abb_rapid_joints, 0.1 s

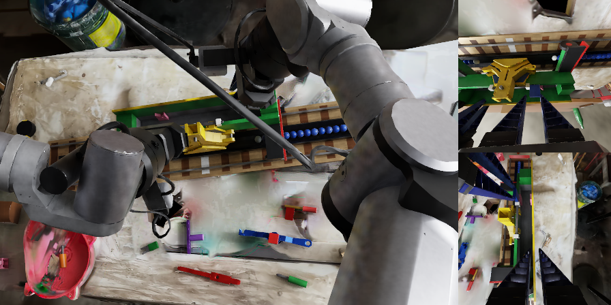R joints -63 -29 48 -41 87 -68 3, 459 -76 120, -5 57 -82, 99 12 2, 19. L joints -76 31 -97 -105 -151 -78 -28, 391 52 126, 51 5 -86, -11 99 -1, 31. Camera 142 -205 855, 26 17 -95, 3 -99 -17
T_ROB_R: MoveAbsJ [-63.0,-29.1,47.6,-41.3,87.4,-68.5,2.9], vmax, fine, tool0;
T_ROB_R: g_MoveTo 18.9;
T_ROB_L: MoveAbsJ [-76.0,31.3,-97.1,-104.8,-151.3,-77.6,-27.6], vmax, fine, tool0;
T_ROB_L: g_MoveTo 31.1;

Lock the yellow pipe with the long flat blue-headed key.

T_ROB_R: MoveAbsJ [-63.0,-31.1,47.5,-44.2,87.1,-70.1,3.6], vmax, fine, tool0;
T_ROB_L: MoveAbsJ [-76.8,32.0,-96.7,-107.4,-150.3,-80.1,-28.1], vmax, fine, tool0;
T_ROB_L: g_MoveTo 30.3;
